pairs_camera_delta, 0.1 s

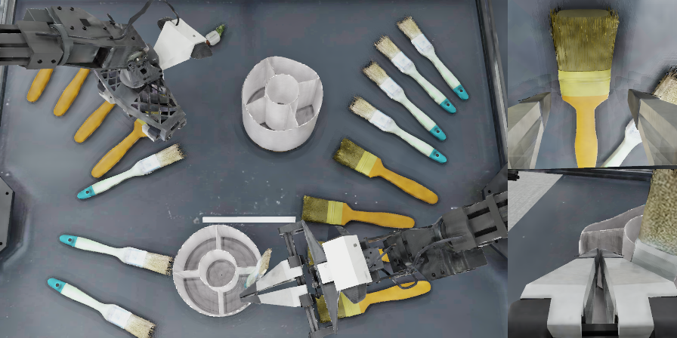R -7 169 690, -96 29 5, -26 -93 27, 0. L -182 -76 843, -9 39 92, 75 63 -20, 57. Camera 822, 0 -28 -96

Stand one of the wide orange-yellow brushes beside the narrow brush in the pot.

R: position x=+10 y=+4 z=+27 rotation rx=+1.0 ry=+4.4 rz=-1.1 | L: position x=+3 y=-4 z=+17 rotation rx=+0.2 ry=+0.2 rz=+0.0 grip=+1
